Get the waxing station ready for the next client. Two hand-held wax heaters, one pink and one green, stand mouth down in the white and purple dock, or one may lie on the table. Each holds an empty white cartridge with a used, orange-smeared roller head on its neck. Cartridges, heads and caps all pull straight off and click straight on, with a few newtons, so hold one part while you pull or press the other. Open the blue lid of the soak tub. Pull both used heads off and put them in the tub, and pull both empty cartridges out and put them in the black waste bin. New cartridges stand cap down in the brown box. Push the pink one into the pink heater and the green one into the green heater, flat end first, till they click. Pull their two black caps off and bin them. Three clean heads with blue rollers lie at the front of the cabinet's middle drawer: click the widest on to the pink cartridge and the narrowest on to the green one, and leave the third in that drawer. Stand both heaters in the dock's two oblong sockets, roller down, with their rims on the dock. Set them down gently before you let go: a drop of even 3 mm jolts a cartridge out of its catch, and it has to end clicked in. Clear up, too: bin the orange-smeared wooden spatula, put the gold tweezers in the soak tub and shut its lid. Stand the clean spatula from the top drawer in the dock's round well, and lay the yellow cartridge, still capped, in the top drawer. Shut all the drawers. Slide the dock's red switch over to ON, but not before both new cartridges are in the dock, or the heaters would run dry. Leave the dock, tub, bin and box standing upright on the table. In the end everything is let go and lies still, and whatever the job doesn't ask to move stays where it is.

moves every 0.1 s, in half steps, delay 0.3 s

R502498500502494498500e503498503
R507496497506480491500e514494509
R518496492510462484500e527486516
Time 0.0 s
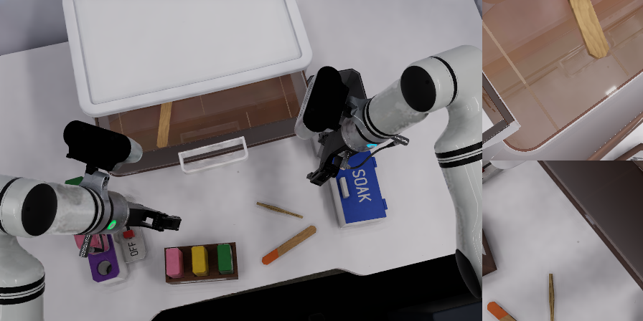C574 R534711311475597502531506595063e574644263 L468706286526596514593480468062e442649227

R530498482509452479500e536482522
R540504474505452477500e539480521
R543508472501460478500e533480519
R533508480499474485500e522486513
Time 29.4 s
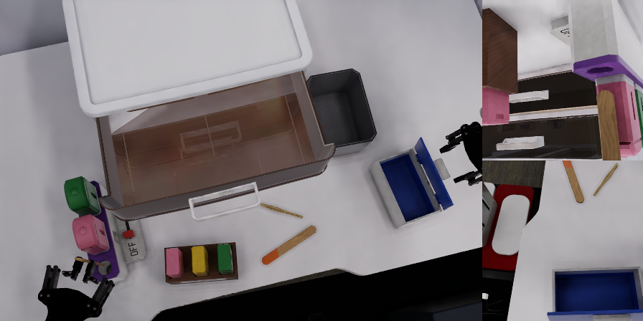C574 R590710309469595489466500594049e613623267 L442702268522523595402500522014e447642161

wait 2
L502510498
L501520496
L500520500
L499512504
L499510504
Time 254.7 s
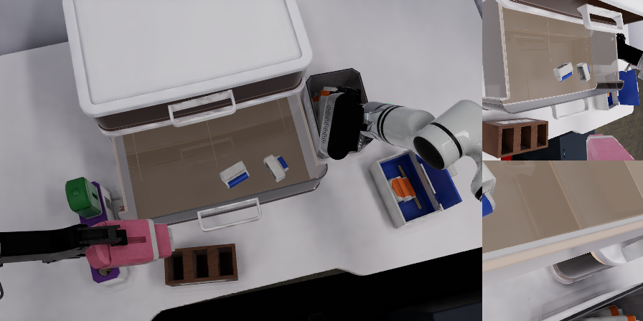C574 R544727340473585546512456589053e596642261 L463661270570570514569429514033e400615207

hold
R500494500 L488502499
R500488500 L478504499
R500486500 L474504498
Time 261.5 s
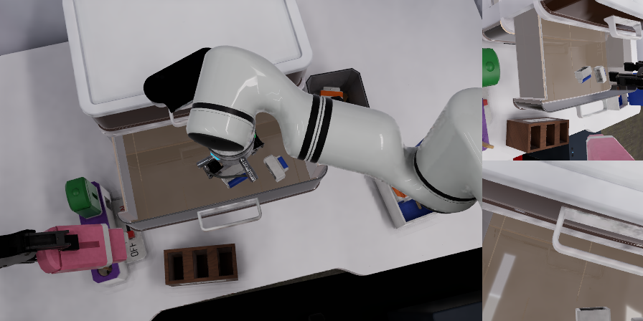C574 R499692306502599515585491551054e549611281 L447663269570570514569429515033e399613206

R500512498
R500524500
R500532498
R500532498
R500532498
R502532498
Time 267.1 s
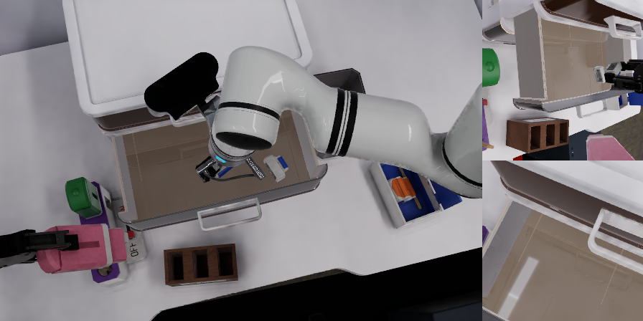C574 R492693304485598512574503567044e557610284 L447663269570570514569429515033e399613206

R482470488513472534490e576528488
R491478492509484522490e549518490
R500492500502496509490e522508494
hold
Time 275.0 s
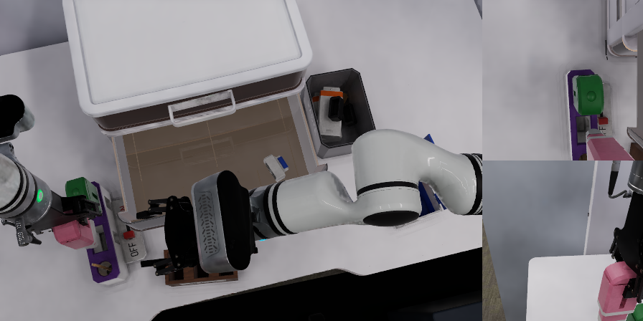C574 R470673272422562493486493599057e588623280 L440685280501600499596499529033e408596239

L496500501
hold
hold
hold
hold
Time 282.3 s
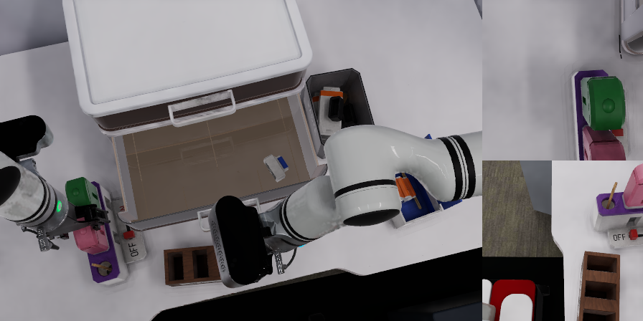C574 R500696270465593492476500597057e581612287 L439702280499600498596501529045e410606239

L500494502
L500496502
hold
hold
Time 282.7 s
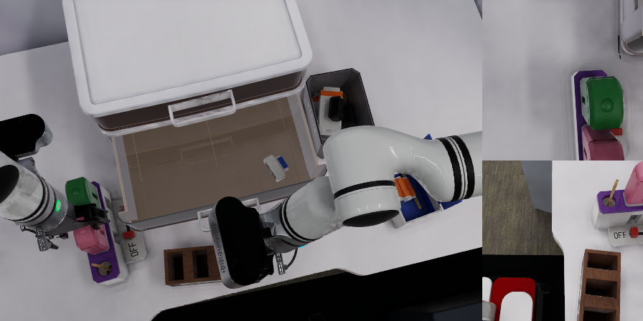C574 R501696270466594492476500597057e581612287 L439701280500600499596501529045e410605239

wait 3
R500512498
R500524498
R498528498
R498528500
R498528500
R498522500
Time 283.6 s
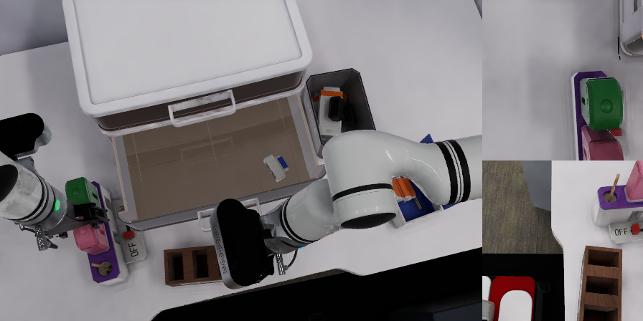C574 R501700270466594492476500597057e581614286 L439700280500600499596501529045e410605239

R497516505
R496516511
R494510519
R491502523
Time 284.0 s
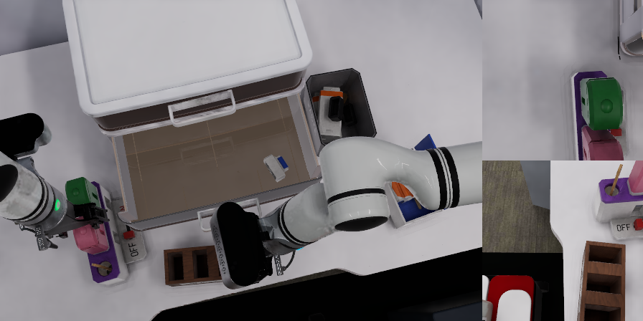C574 R501705271466594492476500597057e581616285 L439700280500600499596501529045e410605239

R490498528
R487496530
R489496532
R489496530
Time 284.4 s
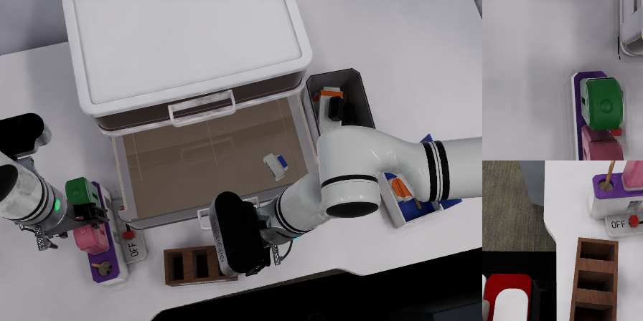C574 R500707274467594491476500597057e580617285 L439700280500600499596501529045e410605239

R487496532
R488496528
R490496528
R490498528
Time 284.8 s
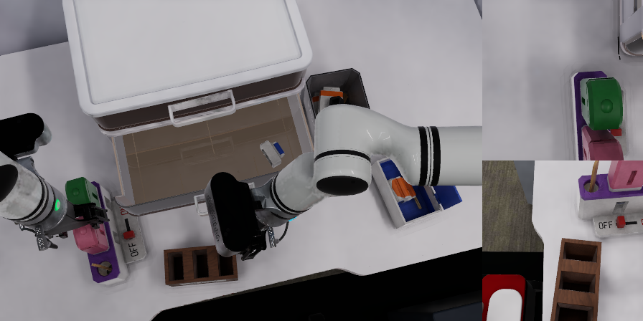C574 R499707280467594491476500597057e578616285 L439700280500600499596501529045e410605239

R489498530
R489498530
R489496530
R490496528
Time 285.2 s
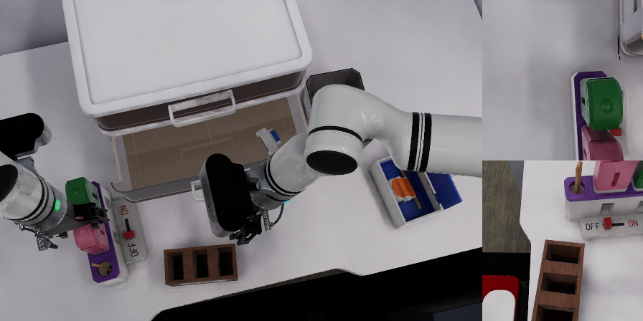C574 R497707286466594491476500597057e576616285 L439700280500600499596501529045e410605239

R490498528
R490498528
R490496528
R490496528
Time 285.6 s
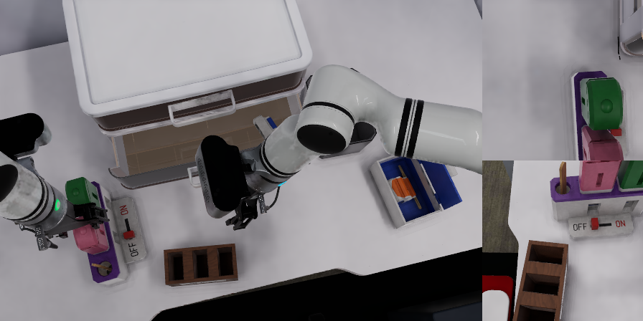C574 R496707292466594491476500597057e573616285 L439700280500600499596501529045e410605239

R490496528
R490498528
R490498528
R490496528
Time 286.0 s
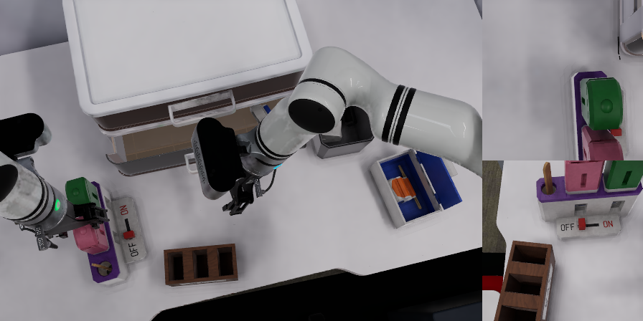C574 R494707298466594491476500597057e569616285 L439700280500600499596501529045e410605239

R490496528
R490498527
R491498523
R492496517
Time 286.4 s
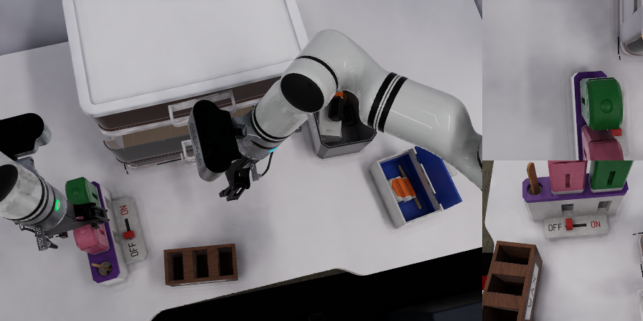C574 R493707303466594491476500597057e565615285 L439700280500600499596501529045e410605239

R490496516
R490496516
R492496510
R495496505
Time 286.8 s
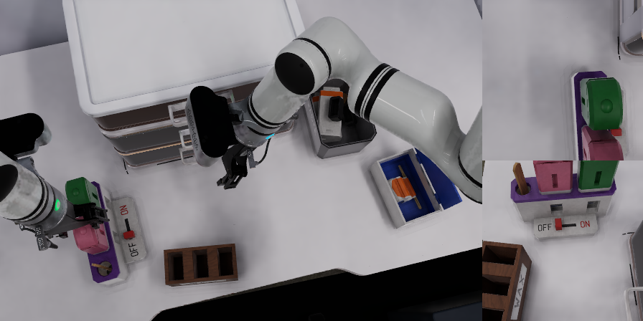C574 R492707308466594491476500597057e560615284 L439700280500600499596501529045e410605239

R496496499
R499496494
R503498488
R504498491
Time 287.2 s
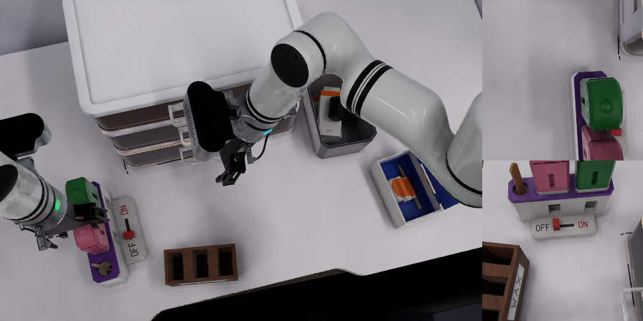C574 R491707309467594491476501597057e558614284 L439700280500600499596501529045e410605239

R503490488
R505480487
R505476485
R507478485
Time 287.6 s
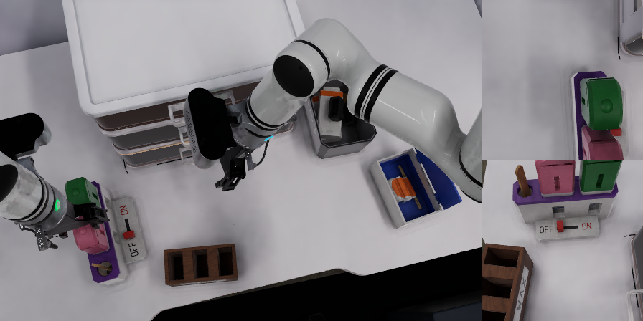C574 R492706306466594491476500597057e562615284 L439700280500600499596501529045e410605239

R506486491
R502494500
hold
hold
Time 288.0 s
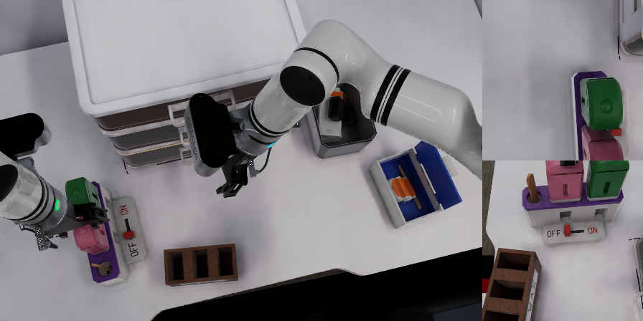C574 R492702303466594492476500597057e566613286 L439700280500600499596501529045e410605239

hold
hold
R508500502e502500500
R531500507498496500500e520504500
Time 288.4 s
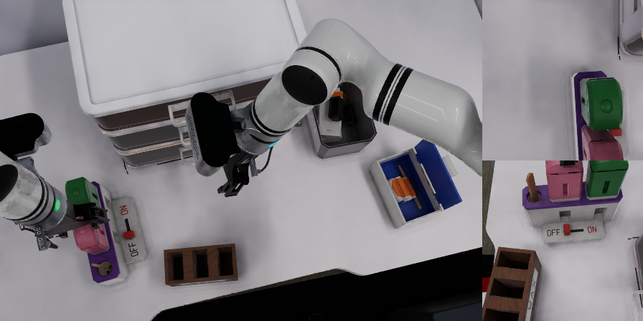C574 R493702303466594492476500597057e567613286 L439700280500600499596501529045e410605239

R562502515496494501500e545510501
R593506522493496503500e568512498
R620506524493496503500e588514492
R639504518493494503500e598514484
R651504510495492505500e604512475
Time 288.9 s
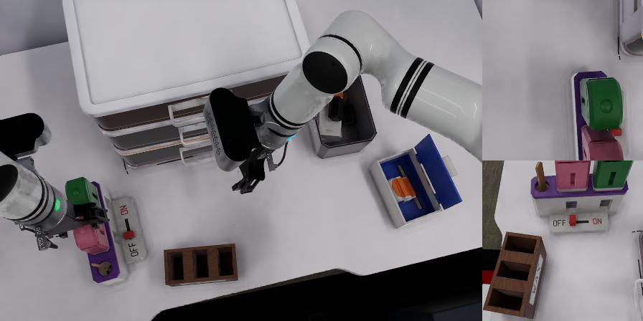C574 R501702305466593489471501596057e573614286 L439700280500600499596501529045e410605239

R657504501497492505500e605510467
R653500492497492503500e598504462
R641496483500492502500e584500461
R619494481500494502500e572498460
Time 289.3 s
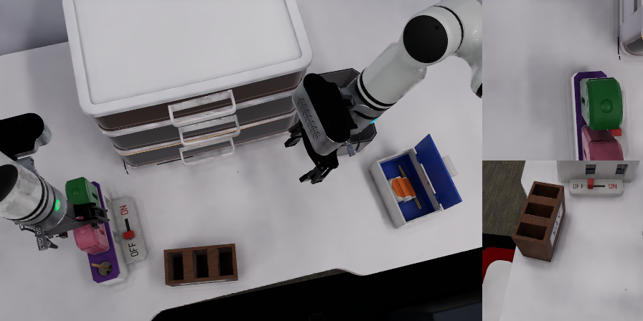C574 R528702308463591483463502593057e591616282 L439700280500600499596501529045e410605239

R592496481500494502500e552496468
R556498487e531496480
R524498495e514498491
R504498499
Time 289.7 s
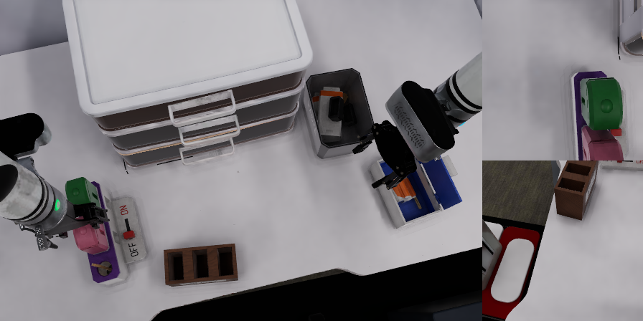C574 R554702305462591480456501590057e607617275 L439700280500600499596501529045e410605239

hold
hold
hold
R563514520506508493500e519496488
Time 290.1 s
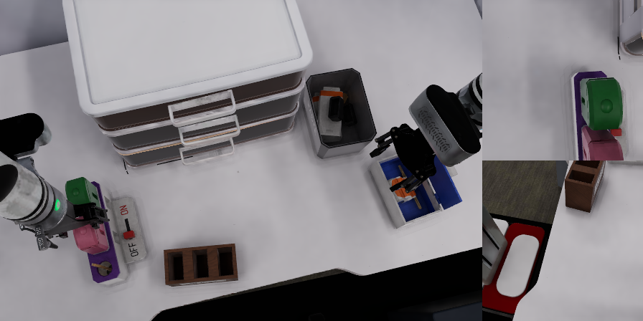C574 R559701304462590480456501590057e611616273 L439700280500600499596501529045e410605239

R687536542513520476500e548484467
R731538538513524468500e554480460
R634518513506514481500e529488478
R528502504
R497500503
hold
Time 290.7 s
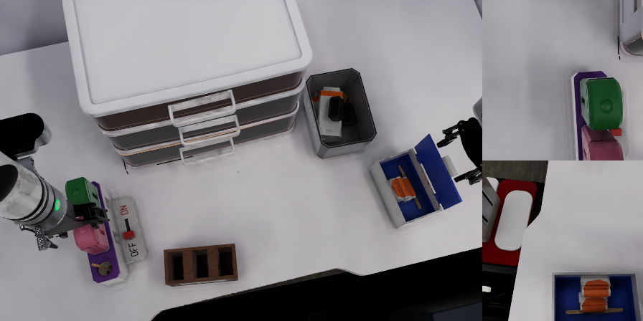C574 R590707309474596489465501594057e617614268 L439700280500600499596501529045e410605239

hold
R500512502
R500524502
R500530500
R498530500
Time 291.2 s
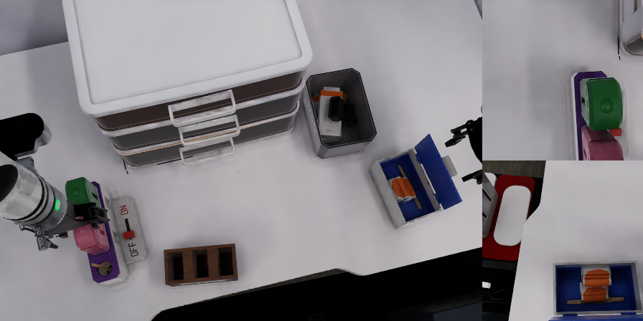C574 R592707309474596490466500594057e618614267 L439700280500600499596501529045e410605239

R498530500
R498522500
R494516499
R490512498
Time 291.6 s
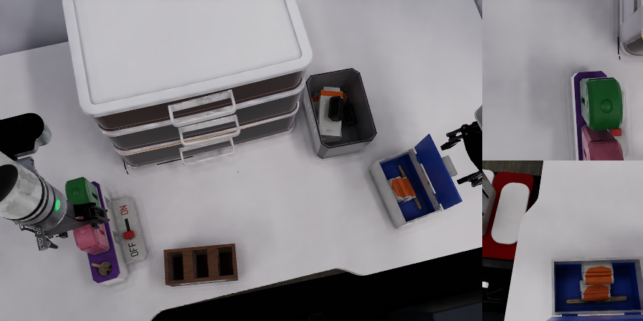C574 R592713310474596491466500594057e616617268 L439700280500600499596501529045e410605239

R489506496501500496500
R487502495
R483500492503500495500
R481502492504500493500
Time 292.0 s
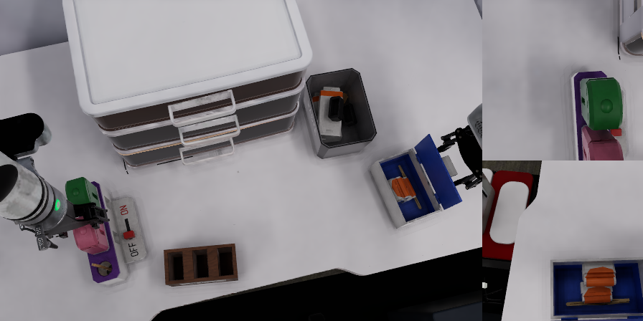C574 R590716309475596491466500594057e615618268 L439700280500600499596501529045e410605239

R478502489501498494500
R479504491501500494500
R477508491503498495500
R475512491503498495500
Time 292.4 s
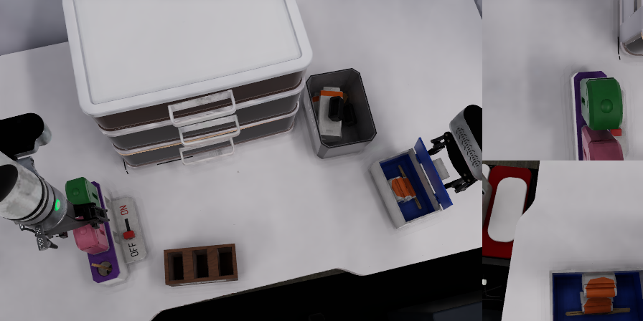C574 R586716308478597492466500594057e617618266 L439700280500600499596501529045e410605239

R476514489501500494500
R475514491501498494500
R477516493504498493500
R477518495503498495500
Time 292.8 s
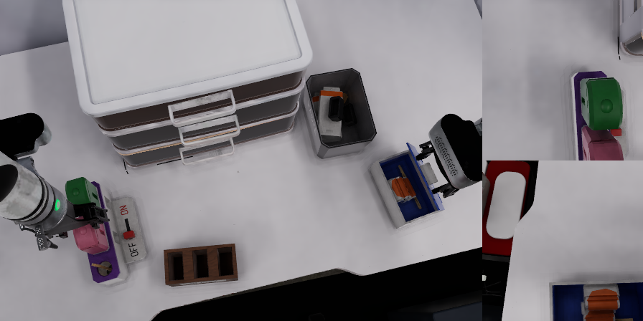C574 R582718306483598494466500594057e616619266 L439700280500600499596501529045e410605239

R479520493503498495500
R480522496503500495500
R480524496501498494500
R482524496501498494500
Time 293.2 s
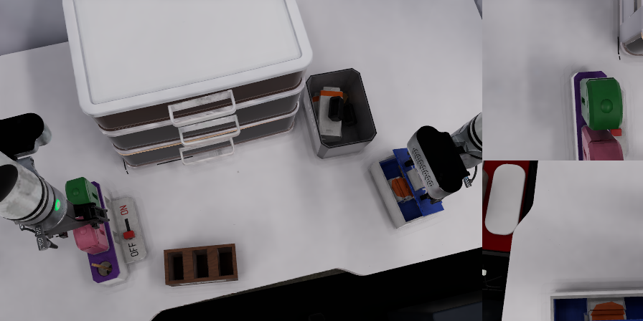C574 R578721304488599495466500594057e614621267 L439700280500600499596501529045e410605239

R486526497503500495500
R490526498503500495500
R492526498503498495500
R494526501503500495500
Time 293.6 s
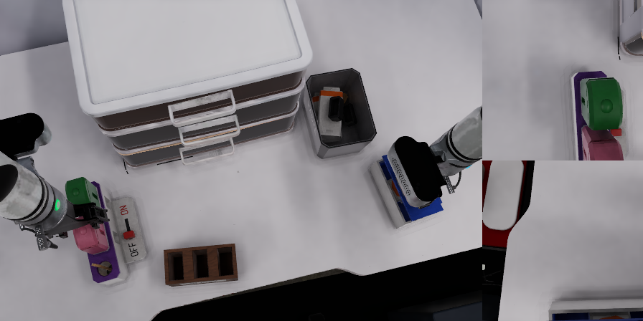C574 R575726303492600497466500594057e611624268 L439700280500600499596501529045e410605239

R496516501
R496508501
R496508499
R498494500
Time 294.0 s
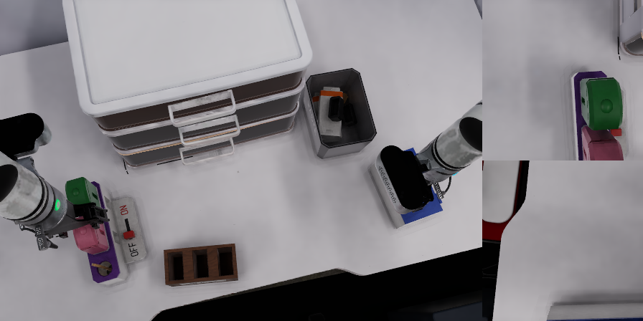C574 R574730303496600499466500594058e609627268 L439700280500600499596501529045e410605239

R498482502
R498474502
R502472500
R500470500
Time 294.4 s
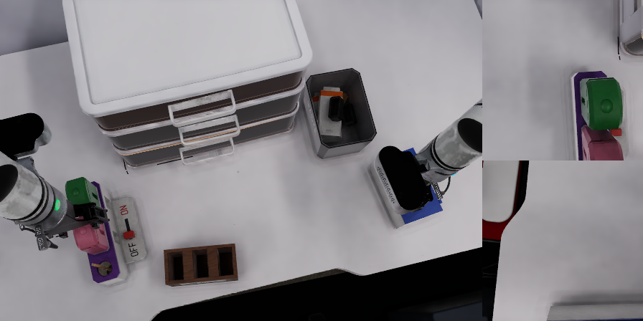C574 R574730303496600499466500594058e609626268 L439700280500600499596501529045e410605239

R502468502
R502470502
R502470502
R502482502
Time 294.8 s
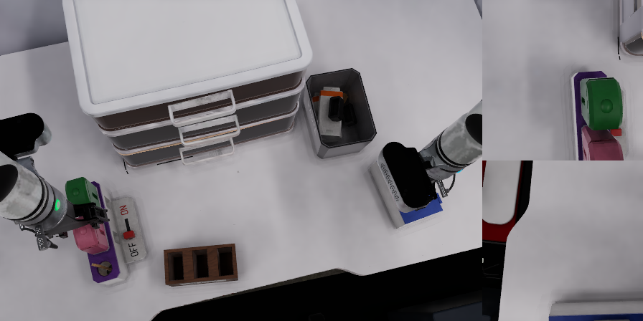C574 R574724303496600499466500594058e611624268 L439700280500600499596501529045e410605239

R502492502
hold
hold
hold
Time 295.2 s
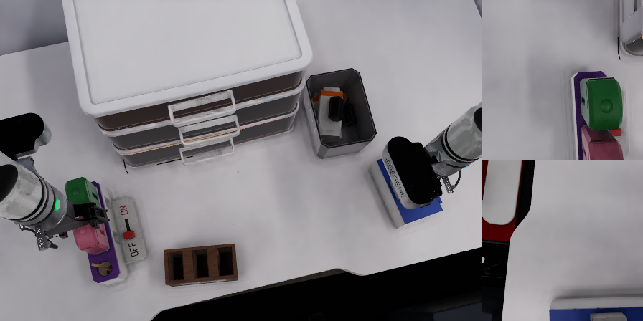C574 R574720303496600499466500594058e612621269 L439700280500600499596501529045e410605239

hold
L504500499500508500500e503502503
L519498496499530504500e510504510
L536492493499556506500e518506520
L552488495500576508500e525508528
L552486495501584513500e531508529
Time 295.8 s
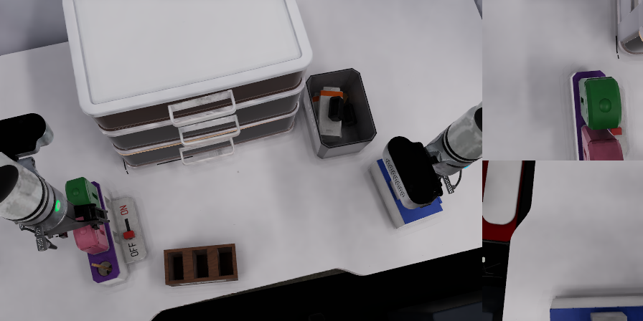C574 R574719303496600499466500594058e612621269 L440700280499600499597502524045e410605240

L552484497503586513500e533508530
L545484499503578513500e529506525
L536486502504562511500e526504522
L524490501503540507500e515502514
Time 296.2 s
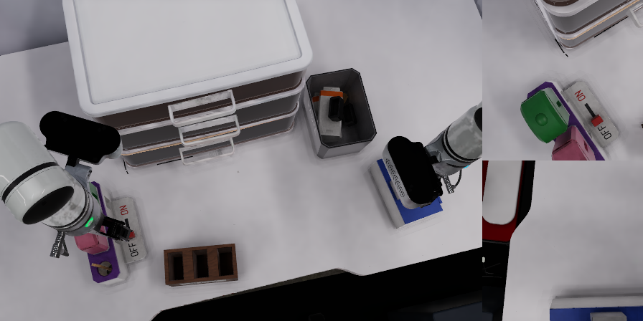C574 R574719303496600499466500594058e612621269 L449697279491600502594509468045e415606245

L508496500500516502500e507502506
hold
hold
hold
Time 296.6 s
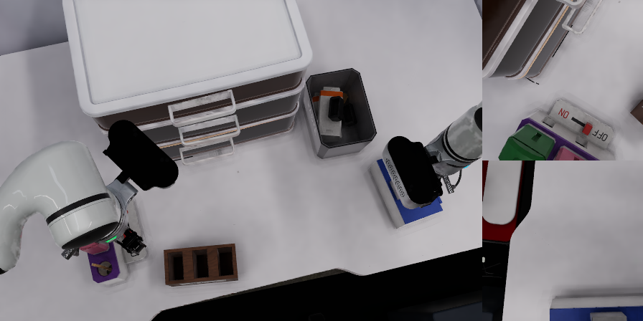C574 R574719303496600499466500594058e612621269 L455695279487599508575515435045e419607248

hold
L502508502500502500500e504506501
L502530509500510502500e510520500
L501558516499520504500e516538499
L496580518497530505500e523552497
L494594517496536509500e528562494
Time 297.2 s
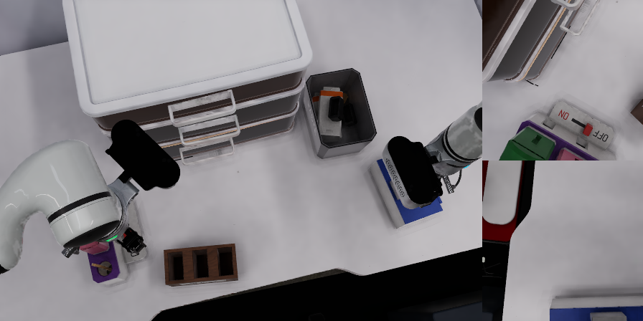C574 R574719303496600499466500594058e612621269 L455696280487599509573515433045e420608248

L492600510496540511500e533564491
L491596502494542511500e532560486
L490584498496538511500e530552486
L493566496496530511500e527540487
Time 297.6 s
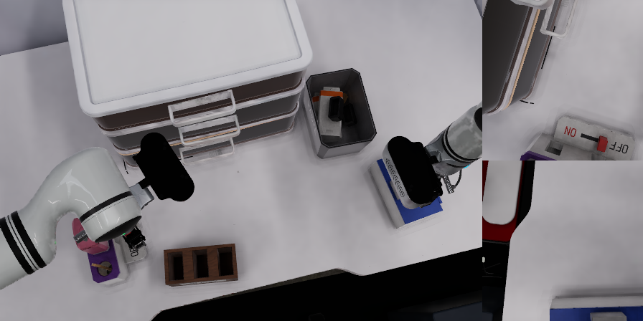C574 R574719303496600499466500594058e612621269 L454712284483598510554518417045e425618248

L497540495496520507500e518526492
L500516498500508502500e505510495
L500504498
hold
